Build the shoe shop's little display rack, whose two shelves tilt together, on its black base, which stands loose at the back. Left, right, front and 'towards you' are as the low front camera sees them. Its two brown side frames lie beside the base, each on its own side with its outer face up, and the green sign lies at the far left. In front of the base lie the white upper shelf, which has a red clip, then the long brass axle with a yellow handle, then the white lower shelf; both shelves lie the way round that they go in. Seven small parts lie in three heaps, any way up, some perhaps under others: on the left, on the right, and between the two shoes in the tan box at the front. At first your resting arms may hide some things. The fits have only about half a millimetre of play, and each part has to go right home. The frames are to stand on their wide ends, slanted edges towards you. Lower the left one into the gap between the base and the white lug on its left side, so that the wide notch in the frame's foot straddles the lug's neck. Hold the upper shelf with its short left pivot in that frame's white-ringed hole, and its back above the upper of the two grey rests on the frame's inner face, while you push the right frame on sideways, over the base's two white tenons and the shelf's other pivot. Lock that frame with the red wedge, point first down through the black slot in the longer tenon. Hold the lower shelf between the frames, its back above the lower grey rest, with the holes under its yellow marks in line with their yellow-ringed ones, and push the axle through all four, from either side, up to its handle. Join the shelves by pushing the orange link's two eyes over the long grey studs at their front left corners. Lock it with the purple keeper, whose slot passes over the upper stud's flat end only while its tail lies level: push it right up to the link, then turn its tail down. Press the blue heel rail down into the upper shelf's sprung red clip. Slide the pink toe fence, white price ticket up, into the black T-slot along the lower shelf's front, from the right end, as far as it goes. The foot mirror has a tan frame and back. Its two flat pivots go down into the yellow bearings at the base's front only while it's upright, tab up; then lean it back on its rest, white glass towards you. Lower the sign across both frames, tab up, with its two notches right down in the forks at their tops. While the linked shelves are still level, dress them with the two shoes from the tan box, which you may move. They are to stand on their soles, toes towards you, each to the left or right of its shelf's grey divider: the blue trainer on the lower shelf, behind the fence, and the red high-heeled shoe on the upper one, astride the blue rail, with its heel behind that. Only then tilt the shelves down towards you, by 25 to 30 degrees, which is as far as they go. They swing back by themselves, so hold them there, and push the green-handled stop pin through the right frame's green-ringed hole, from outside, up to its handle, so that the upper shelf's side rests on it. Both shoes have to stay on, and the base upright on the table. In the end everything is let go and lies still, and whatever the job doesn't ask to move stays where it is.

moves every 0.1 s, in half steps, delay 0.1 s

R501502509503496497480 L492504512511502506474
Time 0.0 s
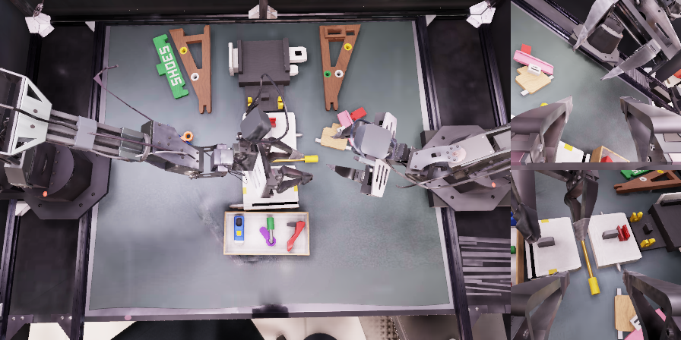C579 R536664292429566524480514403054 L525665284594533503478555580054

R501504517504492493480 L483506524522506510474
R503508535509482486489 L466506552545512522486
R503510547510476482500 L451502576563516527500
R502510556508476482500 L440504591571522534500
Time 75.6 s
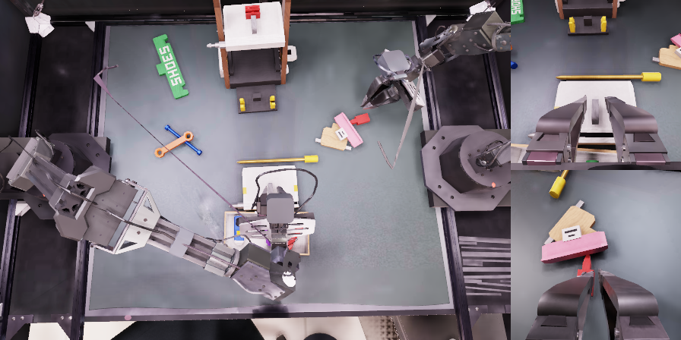C579 R562689327440573468532486406002 L508684277495558581400500493019

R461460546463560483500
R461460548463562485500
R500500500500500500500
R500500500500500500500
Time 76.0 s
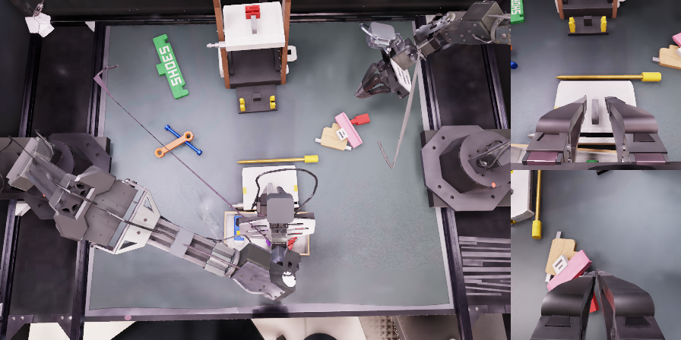C579 R558685331439574472498463407000 L508684277495558581400500493019

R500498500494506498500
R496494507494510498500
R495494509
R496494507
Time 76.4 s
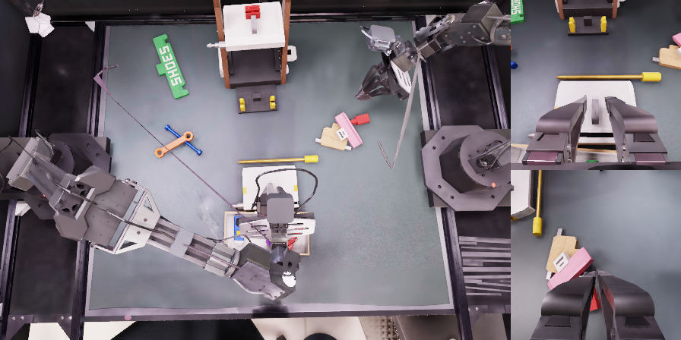C579 R559686330439574471497462408000 L508684277495558581400500493019

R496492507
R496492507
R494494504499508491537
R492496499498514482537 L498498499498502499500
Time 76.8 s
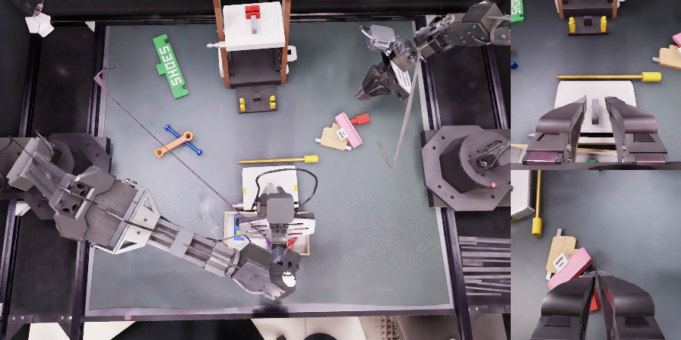C579 R559686330440574471495461408005 L508684277495558581400500493019

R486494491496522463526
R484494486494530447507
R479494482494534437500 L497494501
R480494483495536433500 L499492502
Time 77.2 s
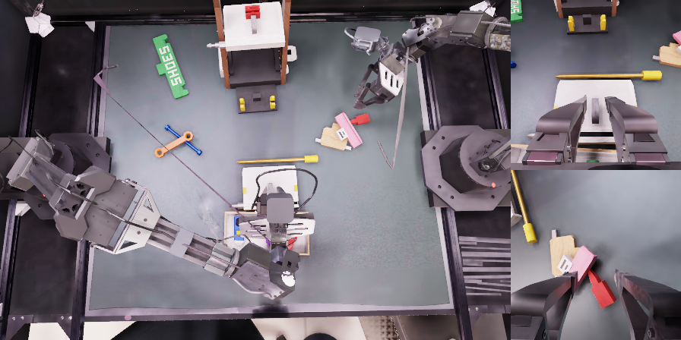C579 R557686327457586474467458415037 L508685277495558581400500494019

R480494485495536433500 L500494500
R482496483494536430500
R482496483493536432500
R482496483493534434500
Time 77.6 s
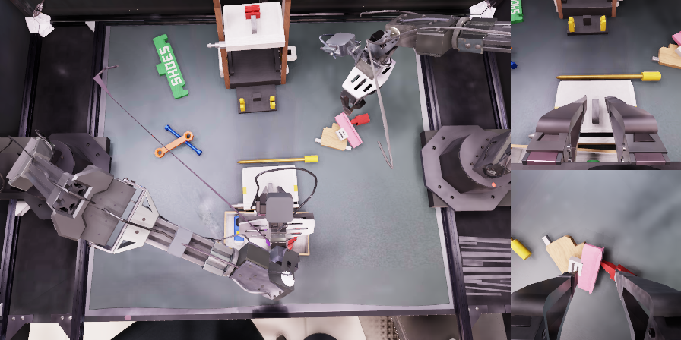C579 R554686323491596475430476433037 L507684277495558581400500494019

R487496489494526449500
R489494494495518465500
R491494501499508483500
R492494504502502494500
